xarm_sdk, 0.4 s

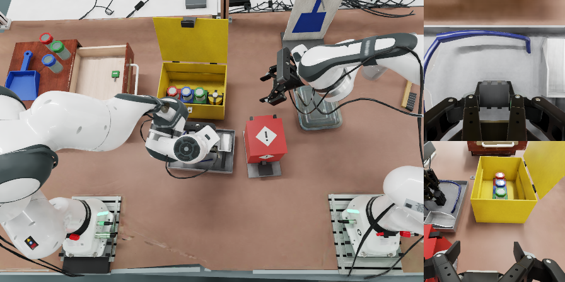R 455 -149 171, 7 70 -71, 99 -10 0, 88. L 267 88 54, 32 -4 -95, -10 -99 1, 35. Camera -39 5 1038, 32 4 -95, -1 -100 -5
right.set_servo_cartesian([455.0, -148.9, 171.0, 179.7, -44.5, 84.4])
right.set_gripper_position(850)
left.set_servo_cartesian([266.8, 88.0, 54.1, 179.5, -18.6, -5.7])
left.set_gripper_position(339)

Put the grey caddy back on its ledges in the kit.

right.set_servo_cartesian([455.0, -149.0, 170.9, 179.6, -44.6, 84.4])
right.set_gripper_position(845)
left.set_servo_cartesian([271.2, 93.4, 174.2, 179.9, -19.9, -5.8])
left.set_gripper_position(1)
